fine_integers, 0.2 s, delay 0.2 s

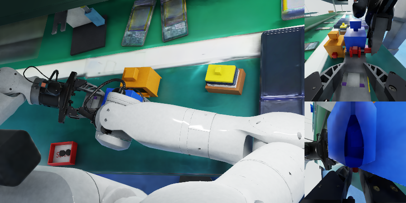R 256 236 70, 23 68 -69, -11 -69 -72, 15. L 314 274 54, -2 -85 -52, -100 4 -3, 45. Camera 19 -339 817, 32 48 -82, 17 -88 -45
25594,23630,7049,-23347,2378,-2185,1477,31398,27371,5434,15559,-16419,9044,4540

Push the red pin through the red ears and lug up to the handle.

26178,23559,7057,-23341,2357,-2161,0,30795,27602,4460,15713,-16385,8730,4574
